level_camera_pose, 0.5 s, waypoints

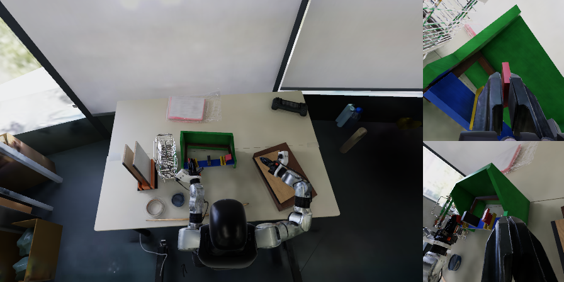R 215 989 453, -66 26 71, 64 68 35, 0. L -124 1049 474, -24 4 97, 63 -76 19, 6. Camera 1175, -2 87 49, 100 2 0
R554747363434526571564568535000 L469762368476504597563424519006

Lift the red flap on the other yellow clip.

R554747363435526571564568535000 L468762368473504596549415517000
